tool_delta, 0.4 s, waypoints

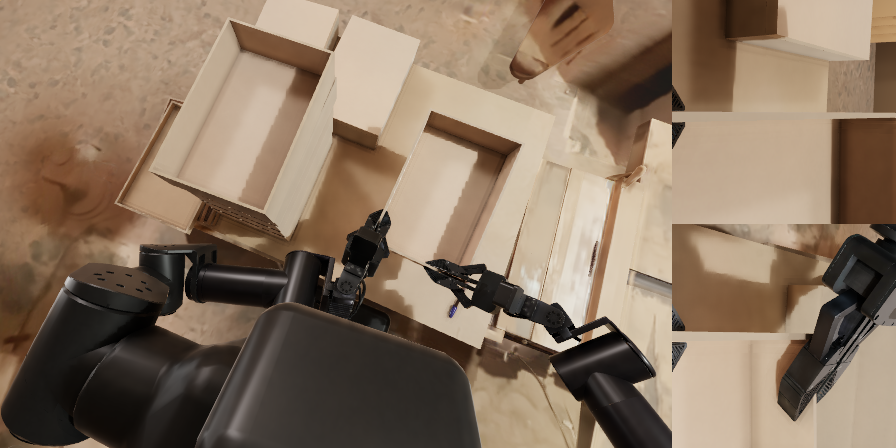R 223 734 40, -71 57 41, 42 -13 90, 6. L 112 742 164, 41 51 76, 90 -7 -43, 6. Camera 951, 0 98 19, 100 0 0

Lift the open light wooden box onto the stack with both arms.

R659512478489496502494 L631441431490504503494
